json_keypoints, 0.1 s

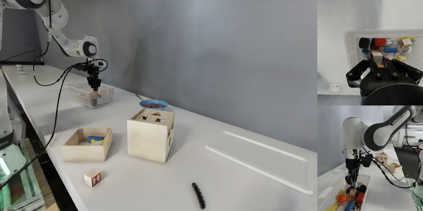R 502 302 95, -2 1 -100, -13 99 1, 31. Camera 59 -748 357, 68 66 -32, 70 -71 4
{"arm": {"points": [504.7, 300.9, 215.0, 505.7, 276.6, 94.7, 499.2, 327.0, 95.2]}}

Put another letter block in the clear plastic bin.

{"arm": {"points": [508.2, 302.8, 198.3, 509.8, 292.4, 78.3, 507.1, 312.4, 78.2]}}
